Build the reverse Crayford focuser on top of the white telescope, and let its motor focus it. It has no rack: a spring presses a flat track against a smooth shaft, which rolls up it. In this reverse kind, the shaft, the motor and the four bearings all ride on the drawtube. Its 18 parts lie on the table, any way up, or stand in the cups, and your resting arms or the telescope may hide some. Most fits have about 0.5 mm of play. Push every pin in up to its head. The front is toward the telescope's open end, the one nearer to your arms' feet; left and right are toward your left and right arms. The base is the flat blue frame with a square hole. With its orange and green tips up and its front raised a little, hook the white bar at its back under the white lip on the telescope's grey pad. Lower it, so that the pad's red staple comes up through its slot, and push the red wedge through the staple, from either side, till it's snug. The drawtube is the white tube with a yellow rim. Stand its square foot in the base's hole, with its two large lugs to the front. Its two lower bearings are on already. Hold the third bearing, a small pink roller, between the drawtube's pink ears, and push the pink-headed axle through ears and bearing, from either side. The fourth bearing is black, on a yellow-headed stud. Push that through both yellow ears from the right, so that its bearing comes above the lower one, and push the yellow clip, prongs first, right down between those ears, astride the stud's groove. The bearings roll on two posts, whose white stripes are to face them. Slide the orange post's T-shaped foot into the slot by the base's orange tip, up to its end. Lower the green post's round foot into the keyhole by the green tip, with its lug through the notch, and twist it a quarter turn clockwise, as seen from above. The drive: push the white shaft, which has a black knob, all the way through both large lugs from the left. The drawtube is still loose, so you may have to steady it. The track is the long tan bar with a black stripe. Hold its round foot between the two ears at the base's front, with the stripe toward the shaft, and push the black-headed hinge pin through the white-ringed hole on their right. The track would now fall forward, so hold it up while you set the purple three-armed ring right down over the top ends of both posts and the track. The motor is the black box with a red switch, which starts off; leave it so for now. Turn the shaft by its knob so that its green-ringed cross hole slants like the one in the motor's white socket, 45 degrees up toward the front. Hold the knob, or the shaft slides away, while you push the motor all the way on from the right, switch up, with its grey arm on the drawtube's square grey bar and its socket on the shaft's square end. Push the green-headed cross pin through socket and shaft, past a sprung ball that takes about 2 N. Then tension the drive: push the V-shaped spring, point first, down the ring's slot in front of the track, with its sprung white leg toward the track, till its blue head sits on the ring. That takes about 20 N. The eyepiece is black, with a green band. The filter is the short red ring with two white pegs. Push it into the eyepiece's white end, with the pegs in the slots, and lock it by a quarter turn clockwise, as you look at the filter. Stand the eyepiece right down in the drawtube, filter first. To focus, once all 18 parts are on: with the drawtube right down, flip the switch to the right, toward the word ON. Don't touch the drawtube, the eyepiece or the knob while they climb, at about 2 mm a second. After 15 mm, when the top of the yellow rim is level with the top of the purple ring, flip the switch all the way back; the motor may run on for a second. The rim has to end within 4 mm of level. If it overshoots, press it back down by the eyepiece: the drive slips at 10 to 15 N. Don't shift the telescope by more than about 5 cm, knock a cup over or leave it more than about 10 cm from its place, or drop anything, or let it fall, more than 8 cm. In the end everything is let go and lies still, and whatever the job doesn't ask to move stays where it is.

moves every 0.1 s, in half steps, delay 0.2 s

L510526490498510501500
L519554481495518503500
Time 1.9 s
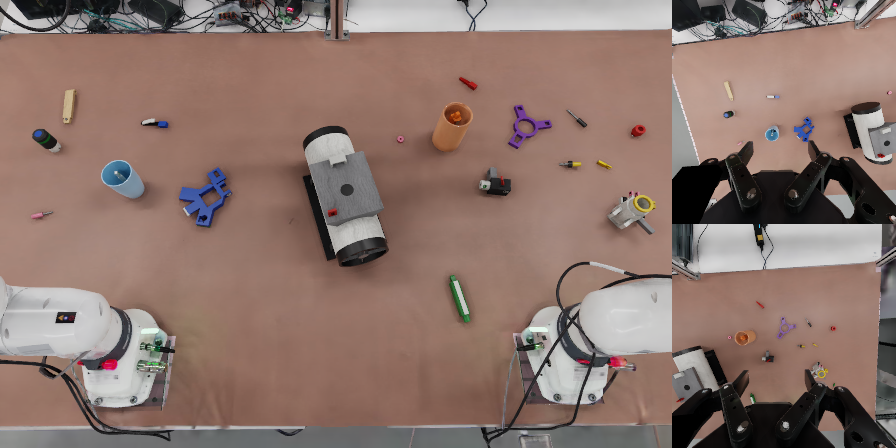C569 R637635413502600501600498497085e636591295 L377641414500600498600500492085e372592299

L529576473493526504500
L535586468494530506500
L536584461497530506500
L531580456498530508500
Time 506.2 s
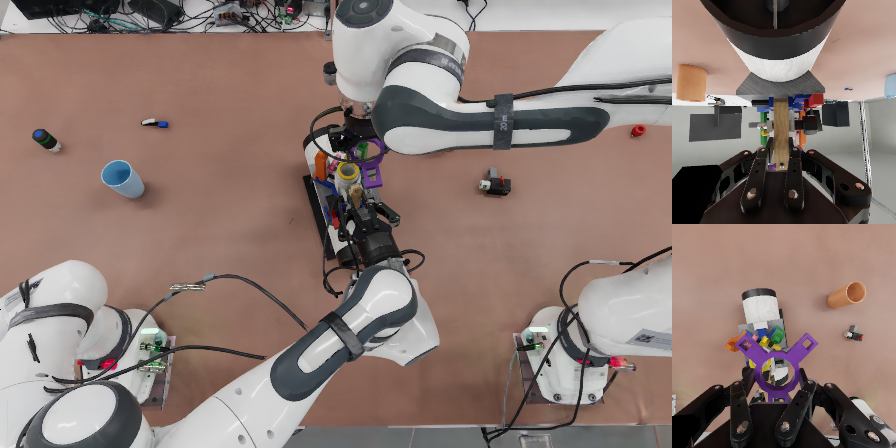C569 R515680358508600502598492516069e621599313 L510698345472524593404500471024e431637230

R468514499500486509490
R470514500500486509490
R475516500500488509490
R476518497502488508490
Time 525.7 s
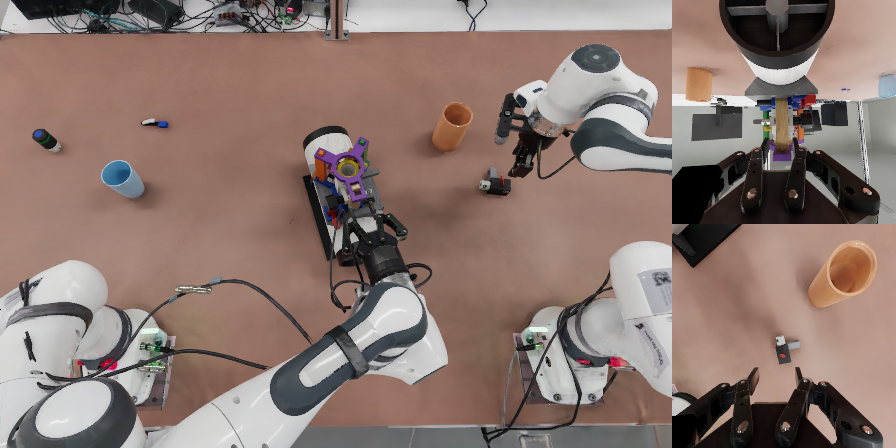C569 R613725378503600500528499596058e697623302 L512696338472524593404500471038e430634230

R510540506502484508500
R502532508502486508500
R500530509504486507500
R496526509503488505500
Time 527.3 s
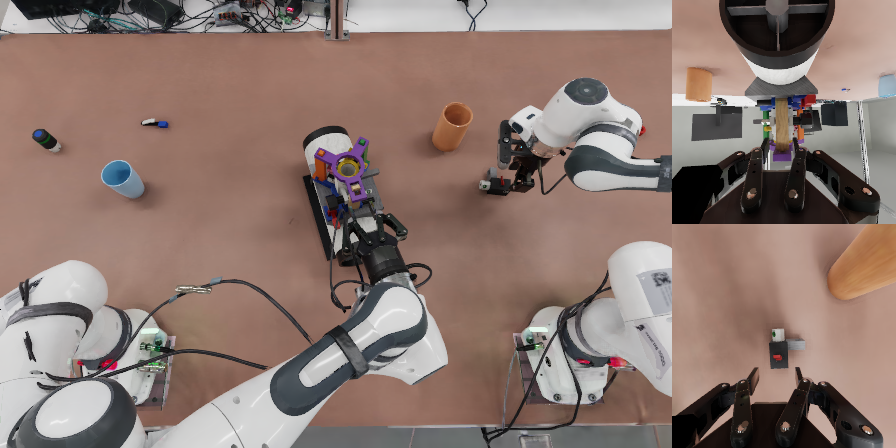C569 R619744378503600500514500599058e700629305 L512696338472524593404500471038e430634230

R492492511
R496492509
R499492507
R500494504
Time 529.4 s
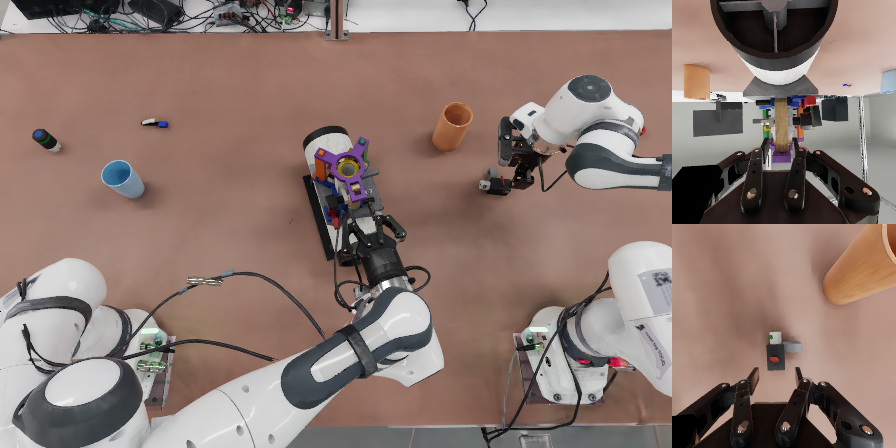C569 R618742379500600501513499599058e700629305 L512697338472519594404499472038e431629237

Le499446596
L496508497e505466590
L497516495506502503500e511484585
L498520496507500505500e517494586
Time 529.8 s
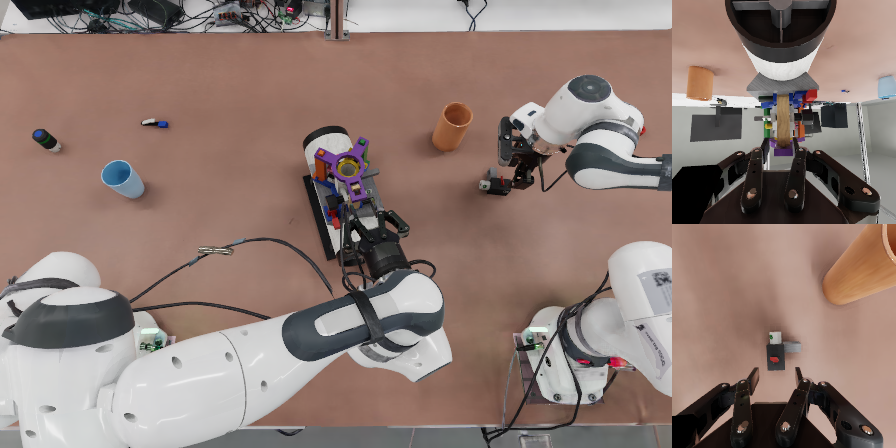C569 R618742379500600501513499599058e700629305 L513693338472527592404501471038e431617254

L500518500506500503500
L505506504
L506492508
L508484502
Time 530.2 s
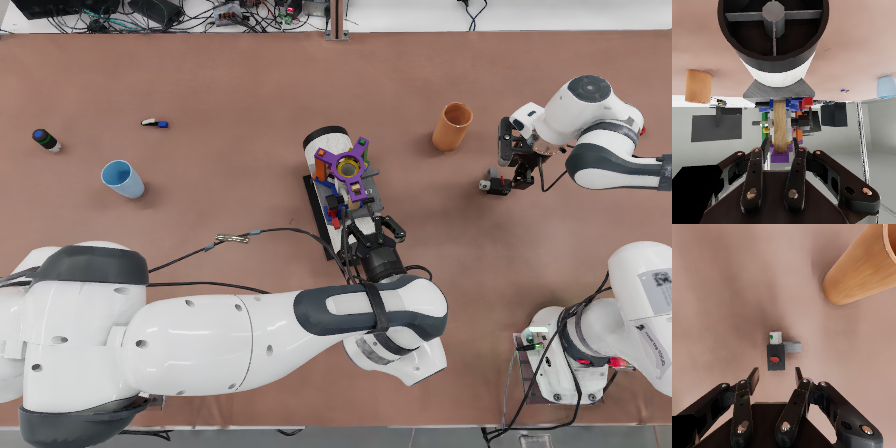C569 R618742379500600501513499599058e700629305 L511697337472525593404499471038e432615264

L507488496
L504496495
hold
L499502503
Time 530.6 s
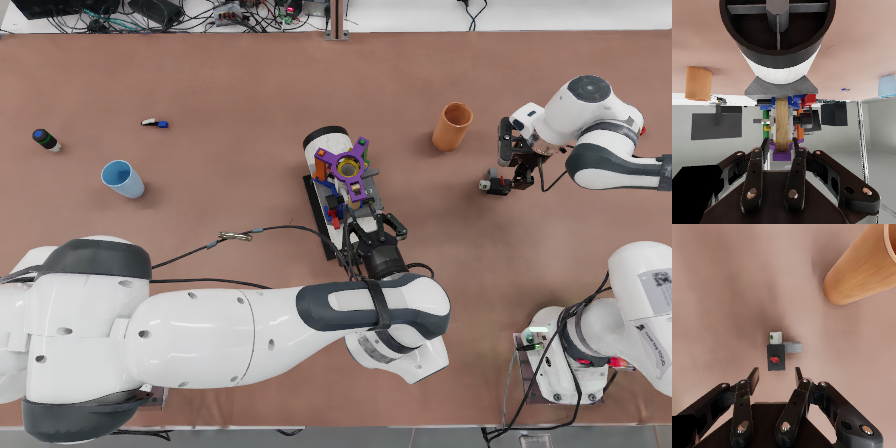C569 R618743379500600501513499599058e700629305 L513695337472524593404500471038e432616265

L498502505
L499502503
hold
hold
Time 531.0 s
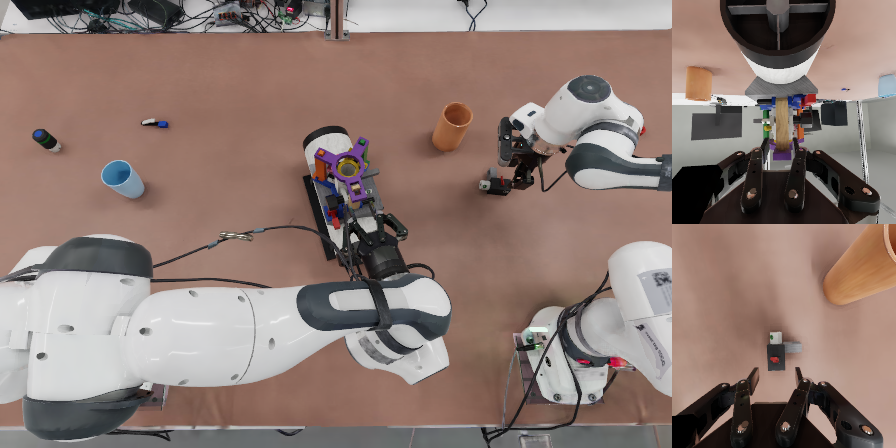C569 R618743379500600501513499599058e700629305 L512696338472524593404500471038e432616266

hold
hold
hold
hold
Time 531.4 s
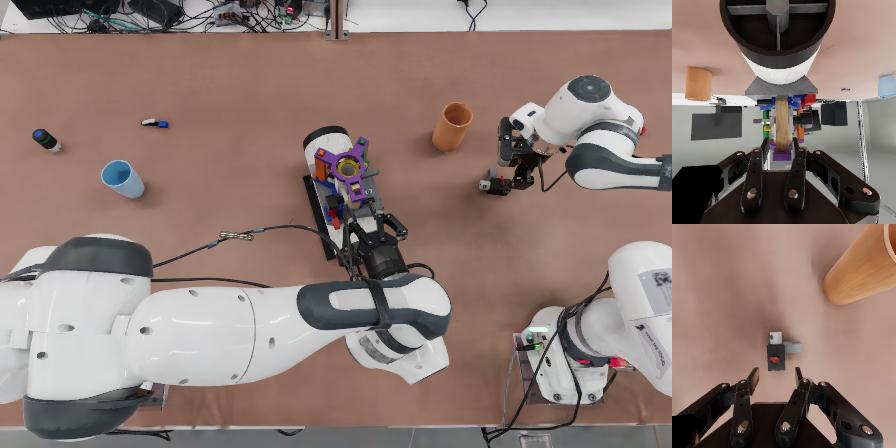C569 R618743379500600501513499599058e700630306 L512696338472524593404500471038e432616266

R502526495
R501546493
R502560492498500501500
R498564496
R495550503
R490542507
R490534512
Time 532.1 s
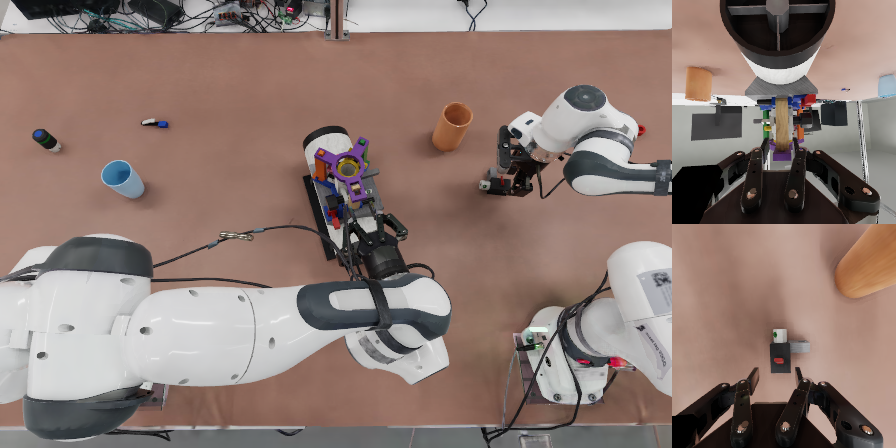C569 R619749376500600498512501599058e700631307 L512696338472524593404500471038e432616266

R490532515
R490532515
R491530516
R489530517
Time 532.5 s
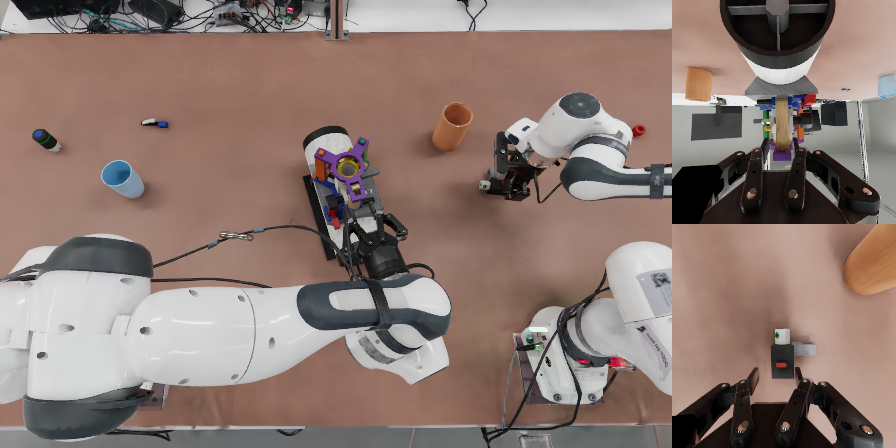C569 R619754375501600498512502599058e700632309 L512696338472524593404500471038e432616266

R490530519
R490526519
R489520517
R489516517
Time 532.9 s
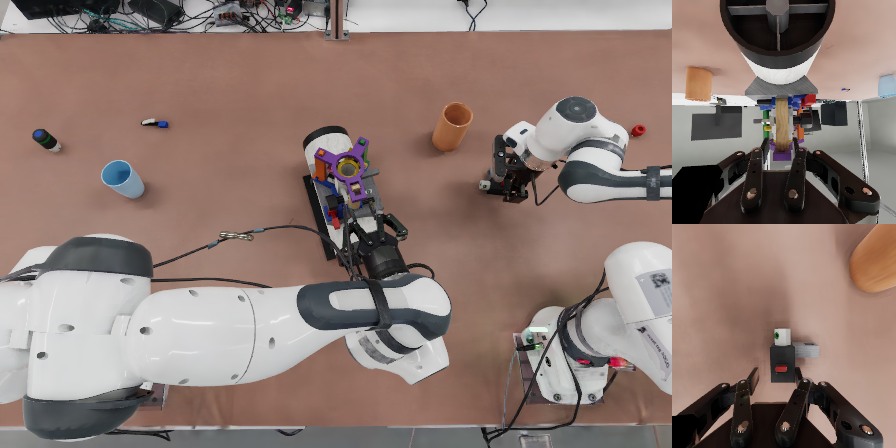C569 R619756375501600498512501599058e700632310 L512696338472524593404500471038e432616266

R487514518504504503500
R489514517504504503500
R488514516
R489512513
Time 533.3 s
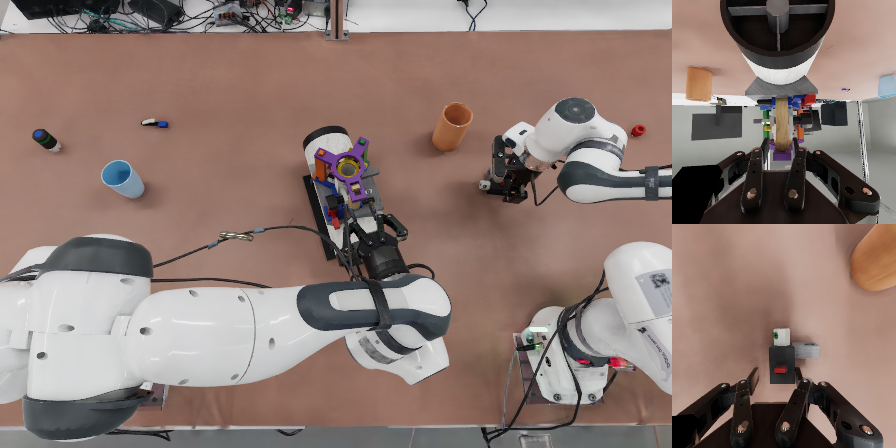C569 R619757376501600499512501599058e700633311 L513696338472524593404500471038e432616266

R489508508
R494504506
hold
hold
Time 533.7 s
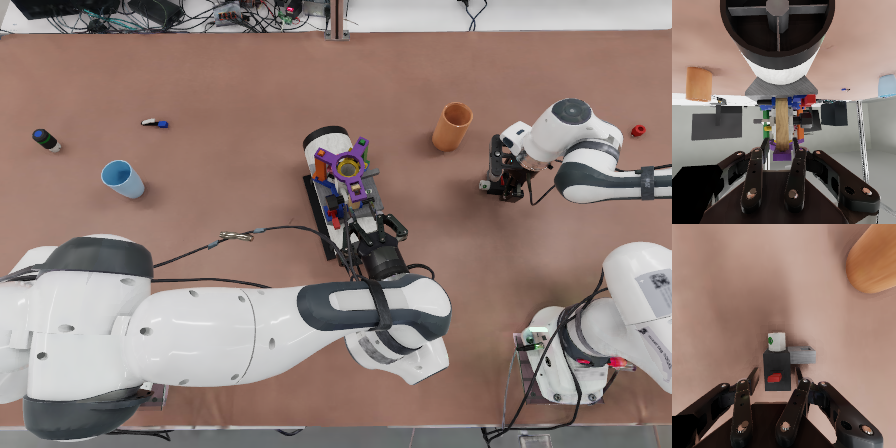C569 R618759378500600500513500599058e700635312 L513696338472524593404500471038e432616266

R504498498
R505498497
R505498497
R505498497
R505498497
R505498497
R505498497
R505498497
R505498497 L497486511498496492500e494492510
R505498497 L486448542494482472500e479472532
R504498498 L468388585488460440500e452446562
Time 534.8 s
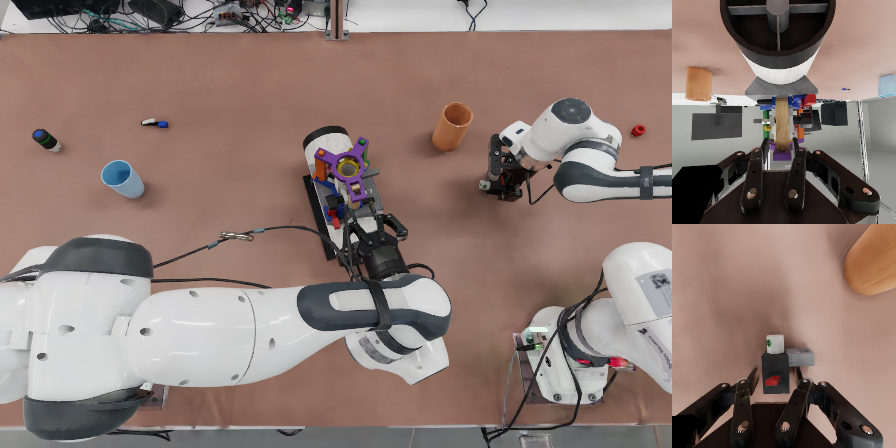C569 R617759378499600500513500599058e700636313 L513696338472524593404501471038e432615267

R503498496 L437318632482436407500e414416594
R503498496 L436342609480446425500e416422581
R503498496 L409290635483436405500e382406588
R503498496 L370252642488422384500e351404582
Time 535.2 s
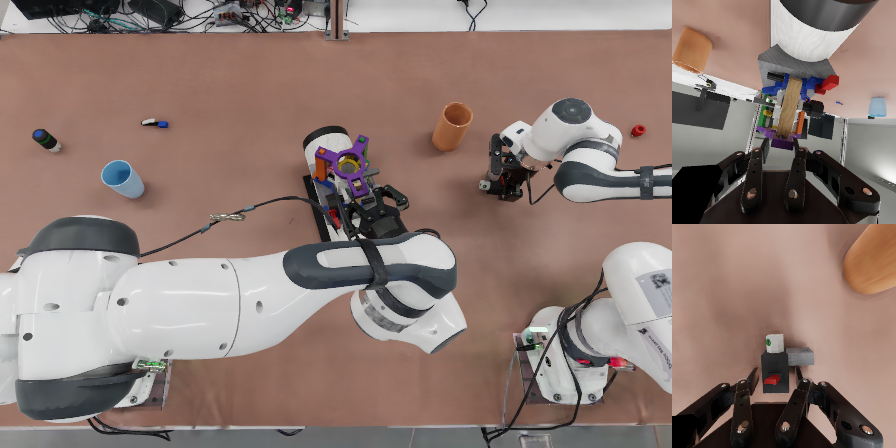C569 R618759378499600500514500599058e700636313 L510683349464533587415526455038e428611272

R502498499 L392316594491438407500e380428555
R502498499 L353278595493428395500e354428542
L320256579499420385500e338434519
L361318545500438411500e377454507
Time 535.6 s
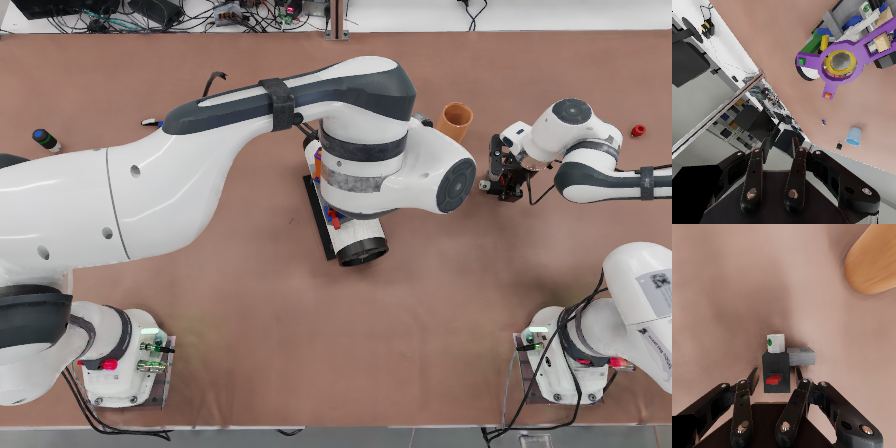C569 R618759378499600500514500599058e700636313 L494648373459556572457558431038e411599284

L335294536503436408500e366458490
L328300513506436410500e372466473
L335312498508438414500e385476464
L369354484506454435500e410484464
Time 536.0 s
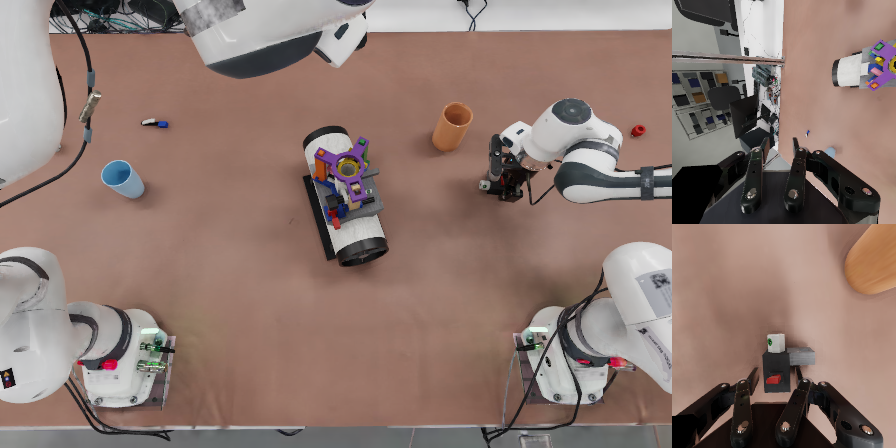C569 R618759378500600500513500599058e700635312 L469616387469572562516568428038e392592286

L424418473502474461500e445490473
L474472469497488481500
L505506470494494494500
L514514475495498498500
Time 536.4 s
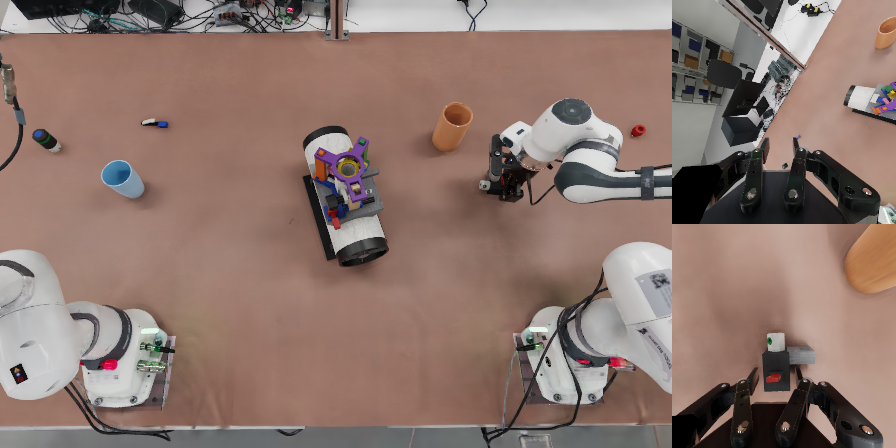C569 R618759378500600500513500599058e700635312 L449592389480578560552560440038e378589283

L510512476
L505508479
L499504482
L496500488
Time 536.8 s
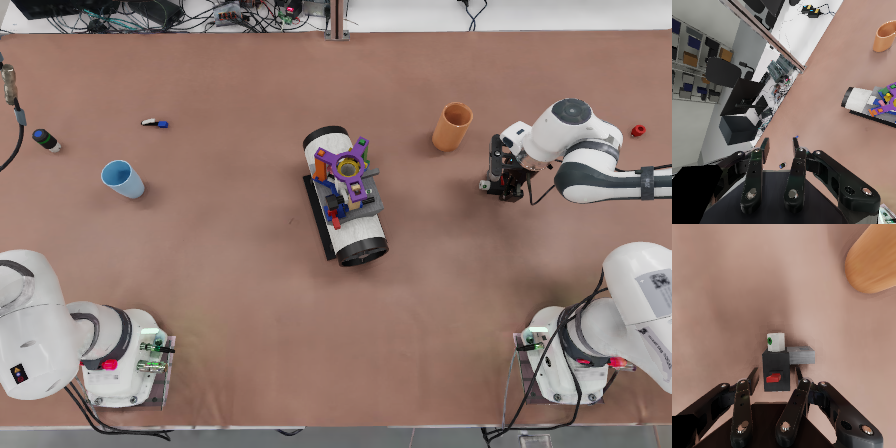C569 R618759378500600500513500599058e700635312 L450593387480578559554559440038e378589282

L494498494
L495496496
L495496496
L495496496
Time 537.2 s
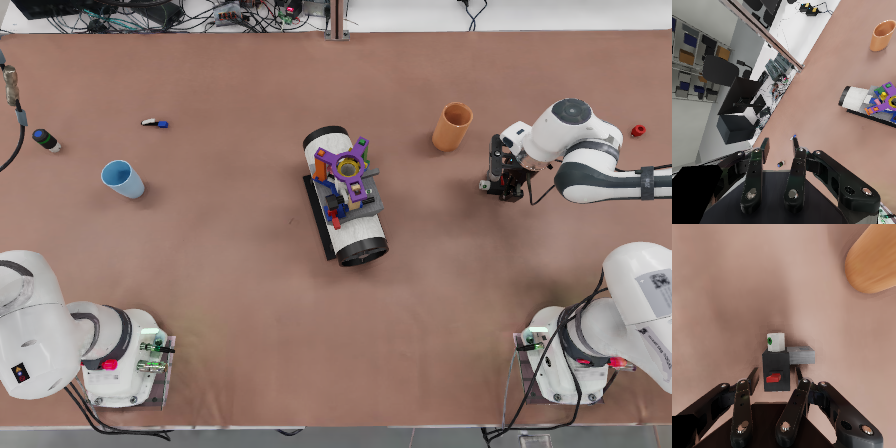C569 R618759378500600500513500599058e700635312 L450594386480579558554558439038e379589282

L498496496
L498498496
hold
hold
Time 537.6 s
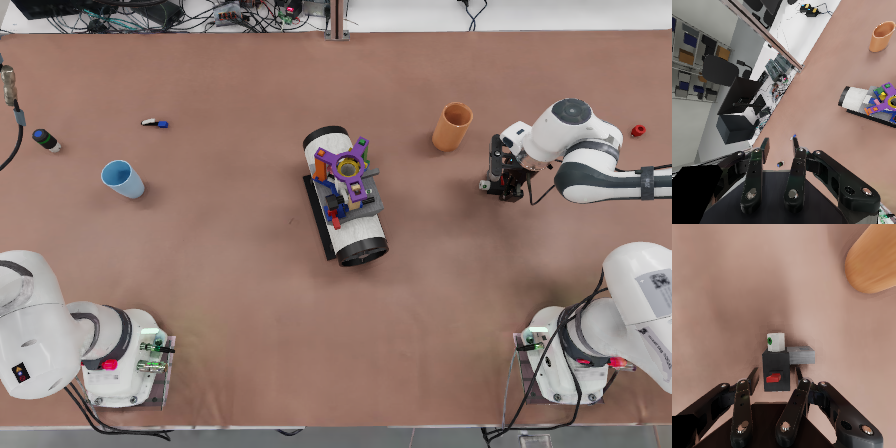C569 R618759378500600500513500599058e700635312 L450593385480579558554558439038e378589282

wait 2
L500462500
L500420500
L501422502
L509440509
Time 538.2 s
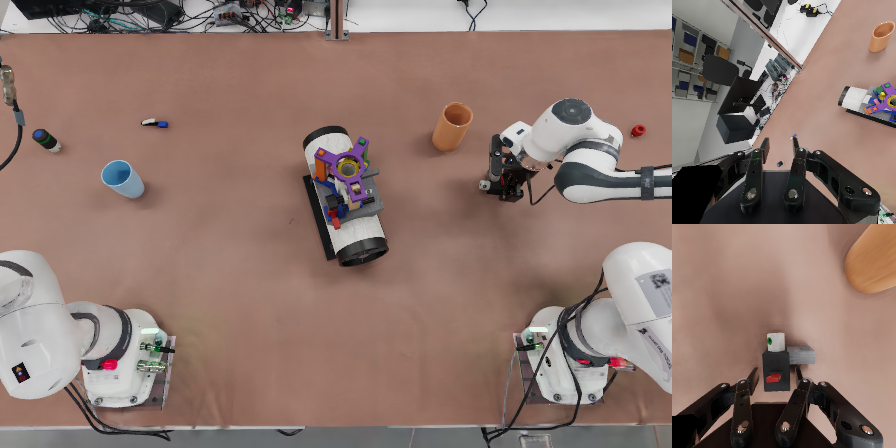C569 R618759378500600500513500599058e700635312 L449592385480579558555558439038e378589282

L517474516
L521494518
L520500516
L517498516
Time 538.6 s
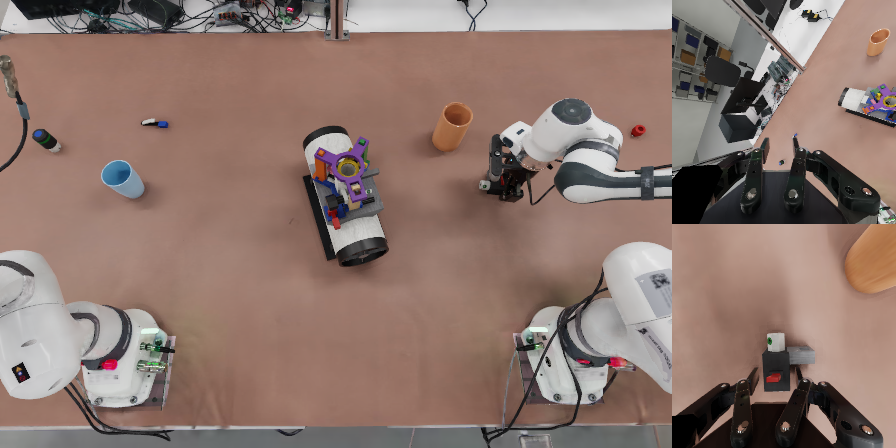C569 R618759378500600500513500599058e700635312 L448583383481579558555557439038e381589283

L512494514
L506490511
L498490505
L495492503
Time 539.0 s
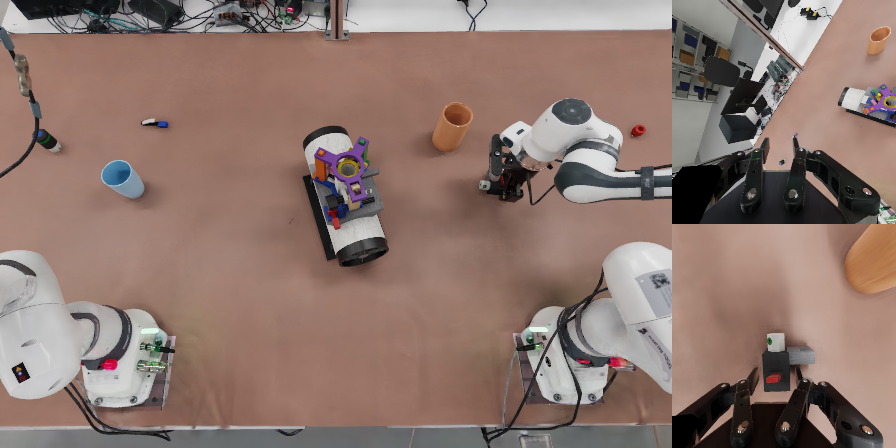C569 R618759378500600500513500599058e700635312 L450584385480579557554558439038e384590285

L492496502
L494498501
L496502500
L497502499
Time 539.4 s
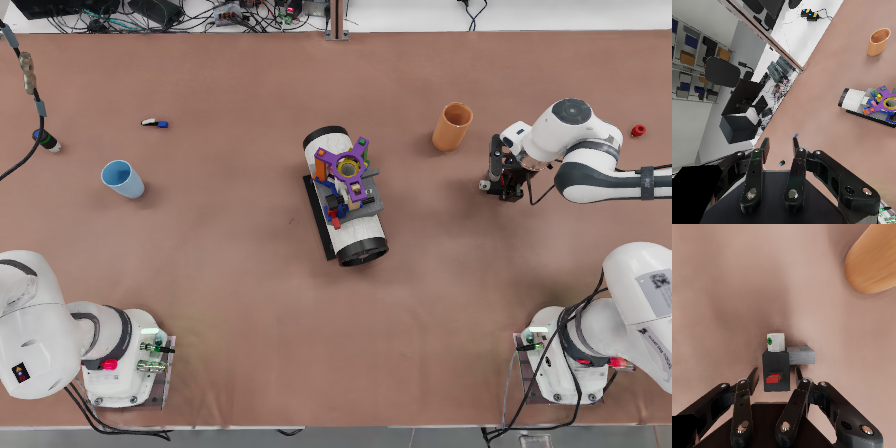C569 R618759378500600500513500599058e700635312 L450583385480579558554558439038e385590285

hold
hold
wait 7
L501502497e494498497
L507514496497504499500e494498497
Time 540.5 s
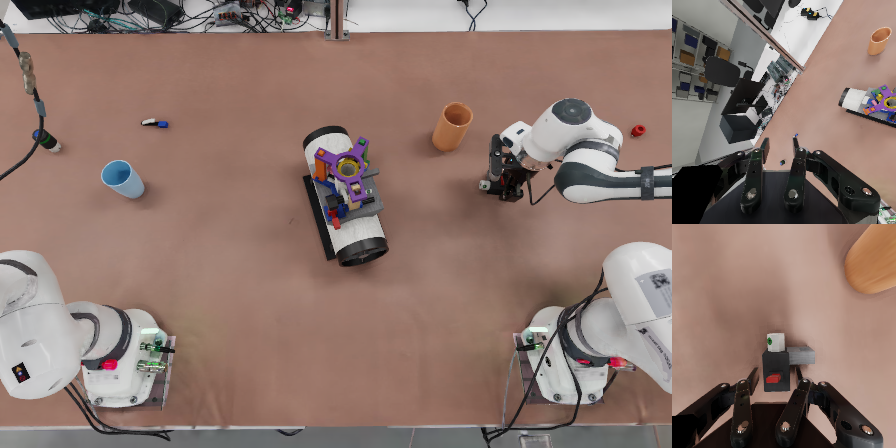C569 R618759378500600500513500599058e700635312 L450583385480579557554558439038e385590285

L519532492491510500500e494498497
L534554487483516498500e492498498
L551580477475524495500e492498498
L564600470469528494500e489498497
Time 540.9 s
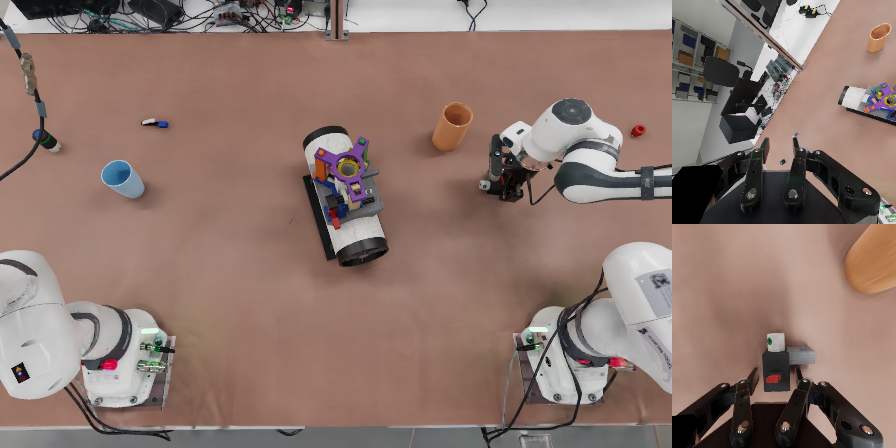C569 R618759378500600500513500599058e700635312 L451586385480580556552557437038e385590285

L571616462464532492500e489498497
L575630453458536489500e486498496
L576638443454538486500e486498496
L574642435449538482500e484498495
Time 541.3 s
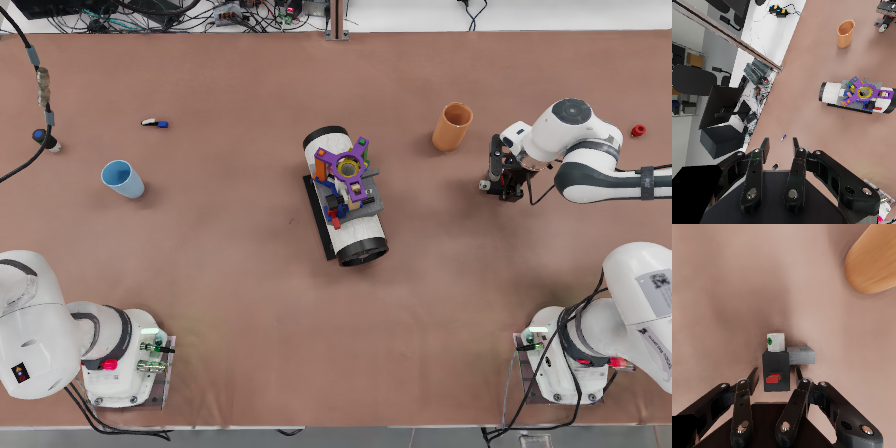C569 R618759378500600500513500599058e700635312 L462603380489589543541544420038e385590286

L572644423447536478500e484496495
L574640413445534473500e483496493
L572634405445530468500e480496493
L569626400444526464500e479496491
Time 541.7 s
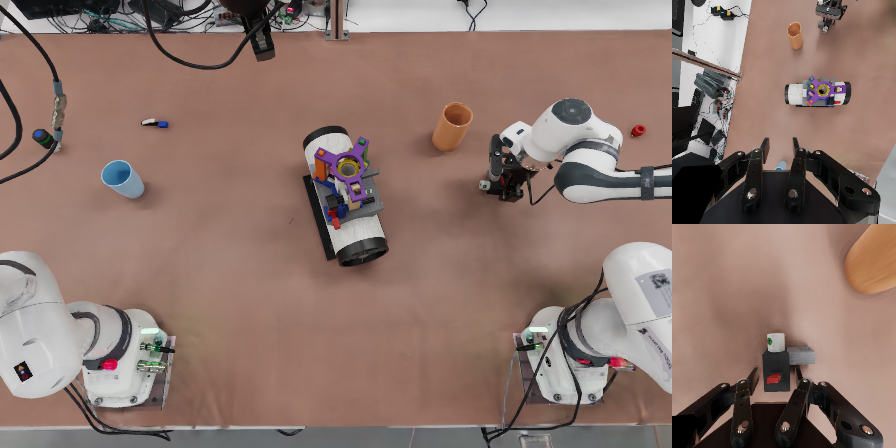C569 R618759378500600500513500599058e700635312 L474626370502598518526517405038e384590286

L566616399444522460500e479496491
L562604403445514457500e478496489
L557592411448508453500e480496488
L551580422451500451500e480496488
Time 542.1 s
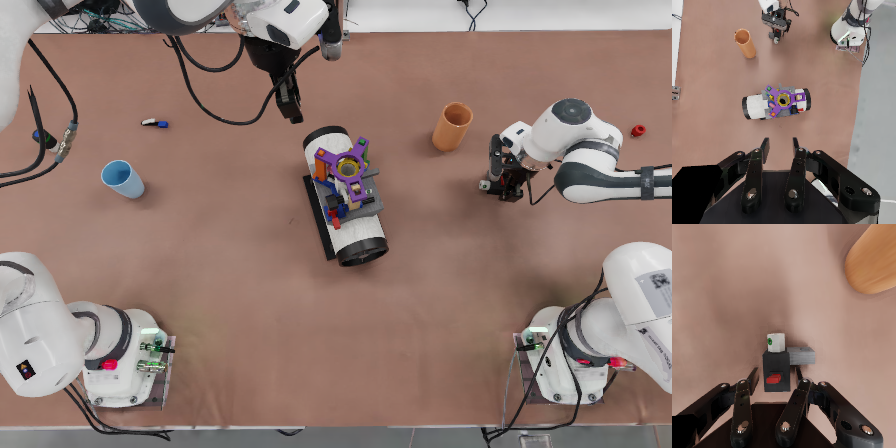C569 R618759378500600500513500599058e700635312 L485647355519597487513484402038e383590286

L546570434453492450500e480496488
L540562447456484451500e480496488
L533556460461478453500e482496487
L525550475465472455500e481496485
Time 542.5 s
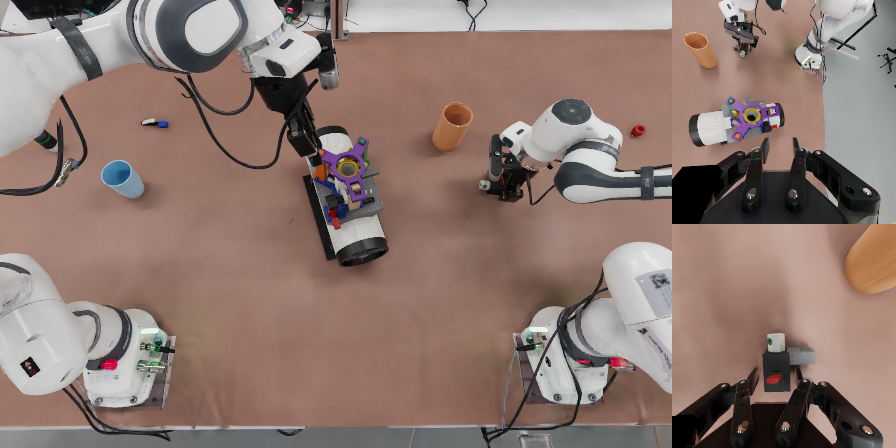C569 R618759378500600500513500599058e700635312 L492660345537586465507460409038e382590286

L517546489469466460500e481496485
L509544500473462462500e483496486
L501542511476460468500e483496486
L493540517480458472500e483496486
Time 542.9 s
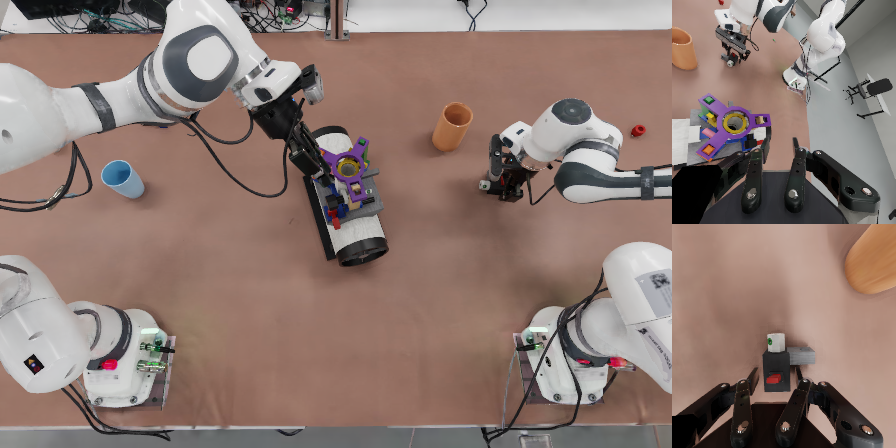C569 R618759378500600500513500599058e700635312 L496671340558568456507442419038e381589286

L487538523482458475500e486498487
L484534525484460479500e486498487
L480530527489464483500e488498486
L480524527491466487500e489498488
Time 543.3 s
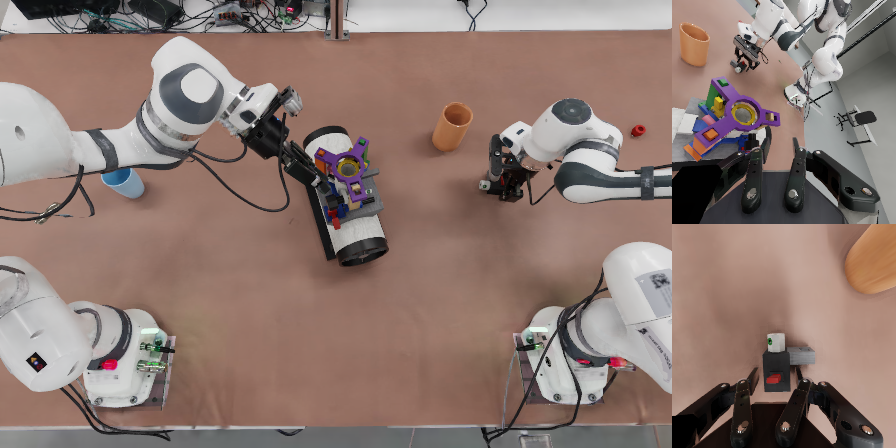C569 R618759378500600500513500599058e700635312 L495681342574555461513432428038e380589286

L485516526493470488500e489498488
L489506522494474489500e489498488
L494494519498480492500e492498489
L499484519499486494500e492498489
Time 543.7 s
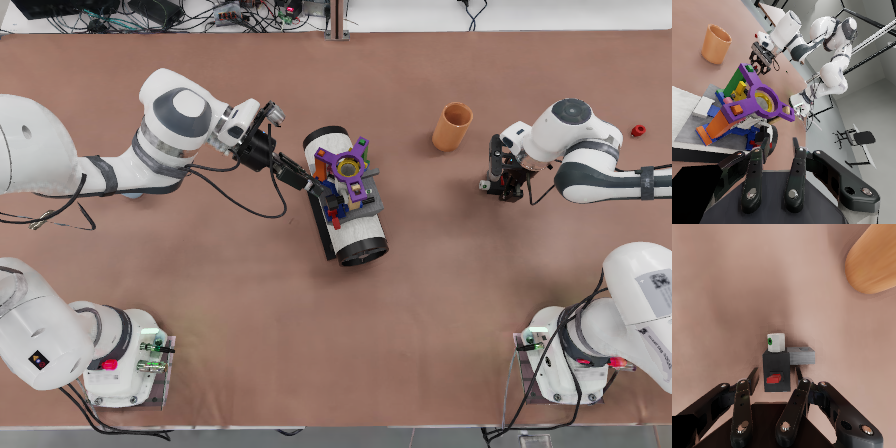C569 R618759378500600500513500599058e700635312 L491689343581550469520427434038e379589285

L503476519501490493500
L508472519501492493500
L509474518501492493500
L509474516501492493500
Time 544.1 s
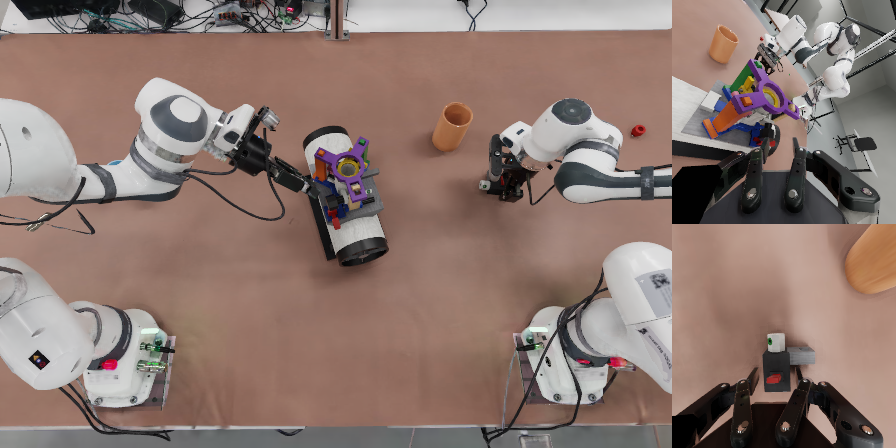C569 R618759378500600500513500599058e700635312 L489691344582549471522426436038e379589285

L508478514502494495500
L506484511
L504492507
L502498504
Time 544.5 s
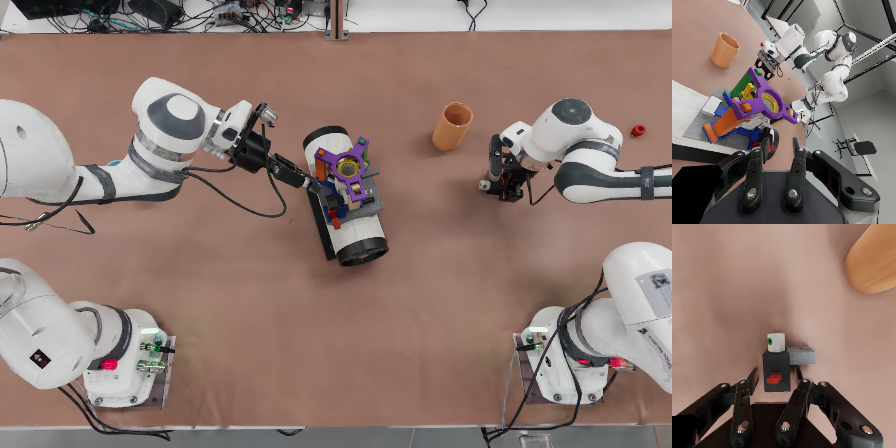C569 R618759378500600500513500599058e700635313 L490688345584547474522426436038e378589284

hold
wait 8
L493524504500500500507
L485542506500500500507
L479554507500500500507
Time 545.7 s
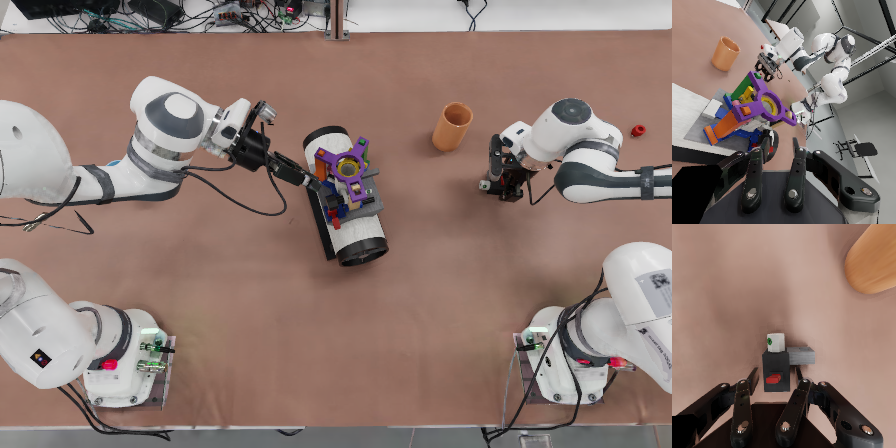C569 R618759378500600500513500599058e700635313 L490688346585547475522426436038e378589284

L481548508
L494544506
L504536503
L510534502
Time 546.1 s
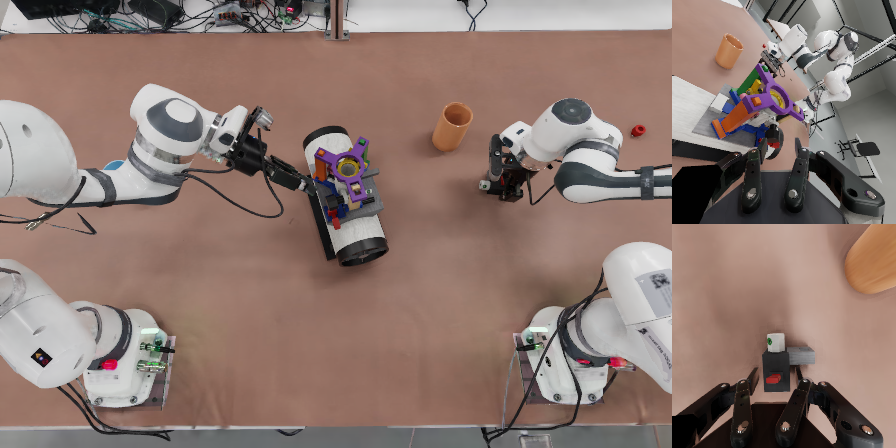C569 R618759378500600500513500599058e700635313 L488693346585547475522427436045e379589285

L512532501
L513530500
L517528498
L517526498
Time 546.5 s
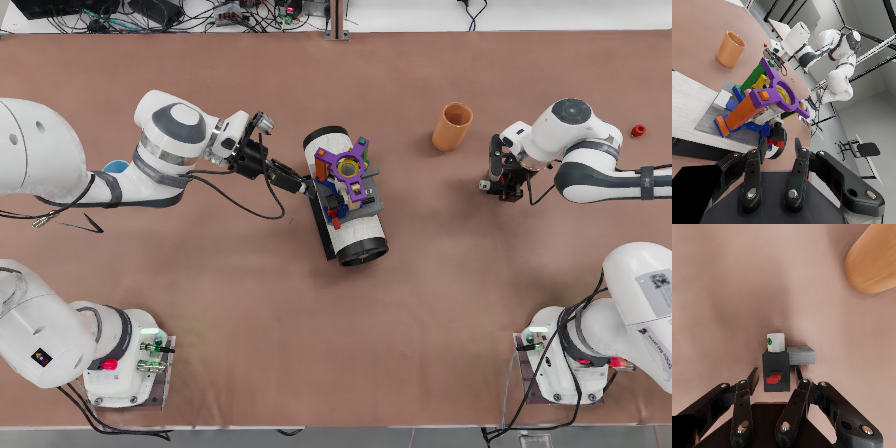C569 R618759378500600500513500599058e700635313 L488697346585547475522426436045e381590288

L520526499
L518522499
L514516501
L514512504
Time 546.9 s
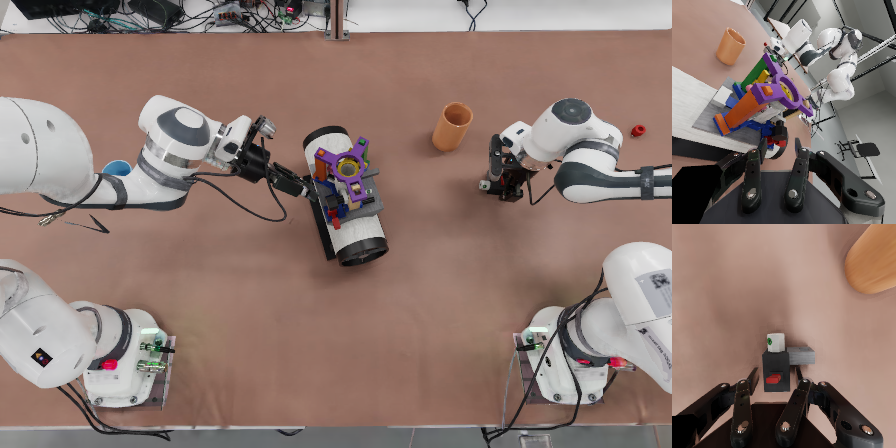C569 R618759378500600500513500599058e700635313 L489699346585547475522426436045e382590289

L514508504
L514508504
L514508504
L511508503
L506506503
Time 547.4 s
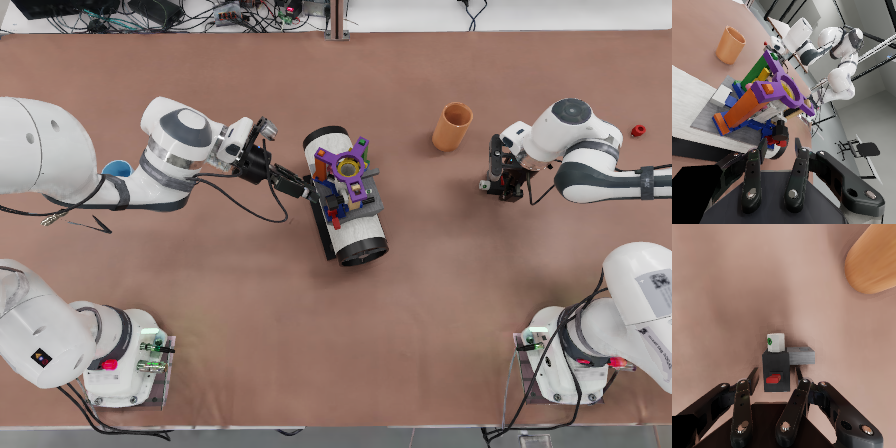C569 R618759378500600500513500599058e700635313 L489700345585547475522426436045e383590290

L504504503
hold
L497498504
L496496502
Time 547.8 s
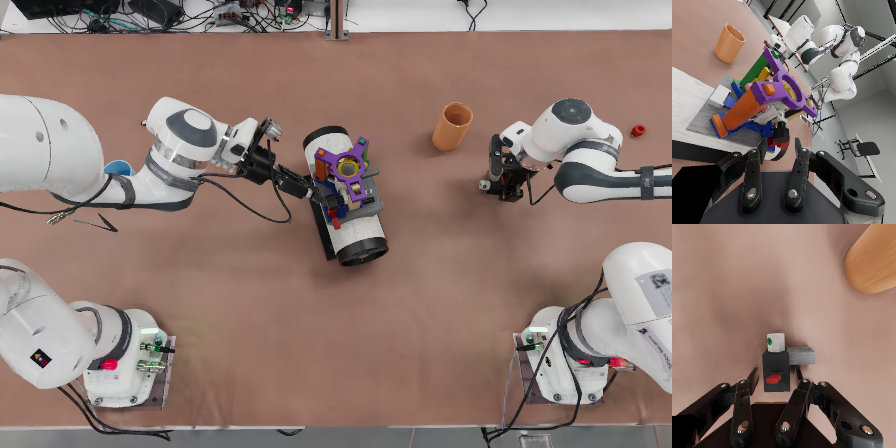C569 R618759378500600500513500599058e700635313 L491702346584547474522426436045e384591291

L497496499
L498496496
L498496496
L498496496
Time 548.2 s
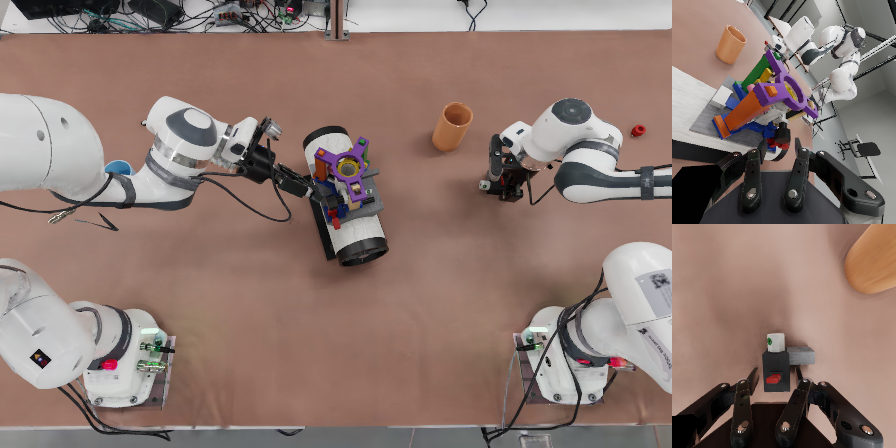C569 R618759378500600500513500599058e700635313 L491702346585547475522426436045e385591292

L496496497
L496498497
L511506494495502498500
L523512492492504498500
L531516490489504497500
L535520493490504498500
L534522495493504499500
L532520496495502498500
L529516496
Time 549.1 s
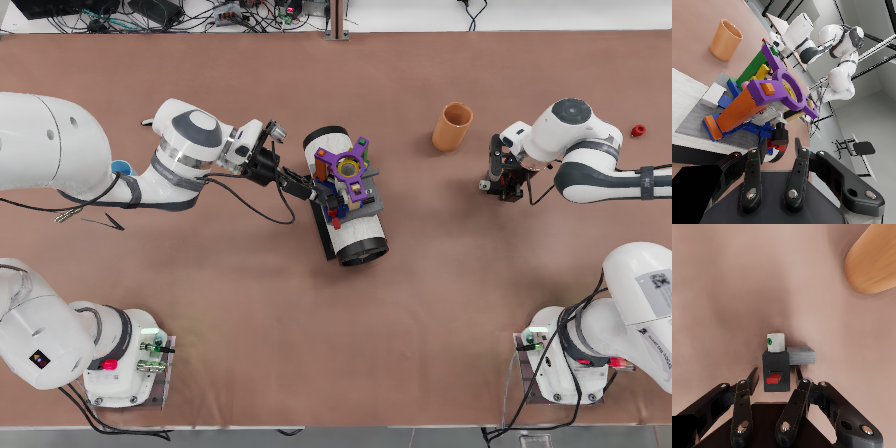C569 R618759378500600500513500599058e700635313 L494703344584546472520424438045e387592293

L523512497
L520512496
L520512496
L520512496
